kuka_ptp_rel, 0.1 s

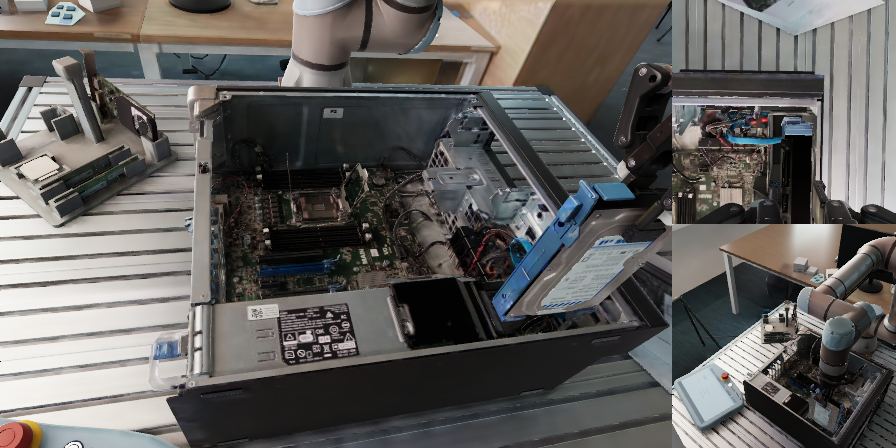R joints 89 -74 78 -93 -90 89, 607 118 298, 0 0 -100, 100 -1 0, 25. Camera 766 -171 493, -63 22 -75, 19 97 13

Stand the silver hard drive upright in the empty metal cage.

PTP_REL {A1 0.00, A2 0.29, A3 1.81, A4 -2.10, A5 0.00, A6 0.00}
GRIP(0.0)
